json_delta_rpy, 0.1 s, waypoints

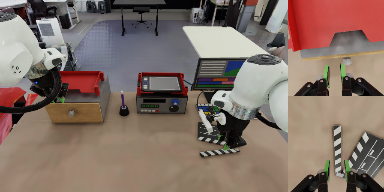R 373 -291 65, 0 0 -100, 99 13 0, 34. L 521 352 163, 26 1 -96, -1 -100 -1, 26. Camera -9 15 598, 78 -1 -62, -1 -100 0

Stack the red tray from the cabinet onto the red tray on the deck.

{"right": {"position": {"x": -0.2, "y": 0.4, "z": 0.2}, "rotation": {"roll": 0.0, "pitch": -0.3, "yaw": 0.0}}, "left": {"position": {"x": 50.3, "y": 23.6, "z": 34.7}, "rotation": {"roll": 0.1, "pitch": -1.5, "yaw": 0.0}, "grip": 0.30}}
